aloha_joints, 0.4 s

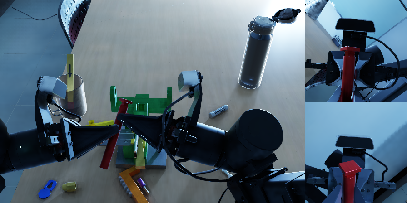R joints 29 94 41 75 -48 64, 290 13 258, 16 96 23, 67 6 -74, 12. L joints -24 83 35 60 53 -55, 277 37 247, 24 -96 13, -67 -6 74, 12. Camera -58 -41 600, 75 3 -65, 5 -100 0
[-0.419, 1.452, 0.608, 1.040, 0.928, -0.967, 0.14, 0.513, 1.645, 0.715, 1.316, -0.843, 1.116, 0.14]

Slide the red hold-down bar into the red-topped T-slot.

[-0.419, 1.455, 0.607, 1.047, 0.928, -0.968, 0.00, 0.513, 1.645, 0.715, 1.317, -0.843, 1.114, 0.30]
